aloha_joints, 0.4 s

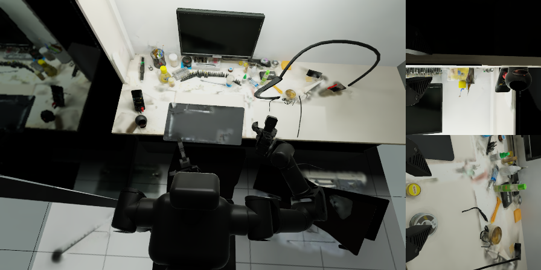R joints -1 -57 -2 -128 -101 40 -68, 498 -362 118, 72 -20 -67, -26 -96 0, 77. L joints 5 1 -53 -91 101 -74 -20, 418 120 2, 95 32 -1, 0 1 100, 35. Camera -2 -25 1170, 37 1 -93, 5 -100 2
[0.091, 0.018, -0.918, -1.581, 1.759, -1.287, -0.355, 0.32, -0.019, -0.994, -0.035, -2.230, -1.768, 0.694, -1.179, 0.71]

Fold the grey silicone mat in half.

[0.055, 0.035, -0.908, -1.569, 1.782, -1.272, -0.350, 0.00, -0.019, -0.994, -0.035, -2.230, -1.768, 0.694, -1.179, 0.72]
